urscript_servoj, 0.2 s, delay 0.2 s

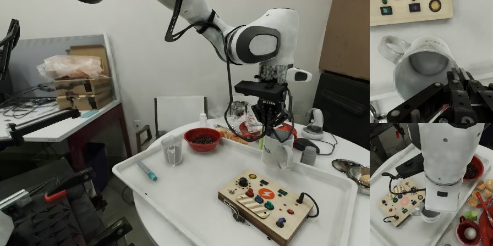R joints 18 58 -37 -84 40 128 -22, 696 -137 147, -1 0 -100, 16 99 0, 6. Camera 147 -369 425, 60 70 -39, 74 -67 -6
servoj([0.3083, 1.0189, -0.6465, -1.4622, 0.7012, 2.2427, -0.3893])
rq_move(239)

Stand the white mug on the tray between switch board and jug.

servoj([0.3097, 1.0118, -0.6448, -1.4734, 0.6970, 2.2459, -0.3808])
rq_move(254)
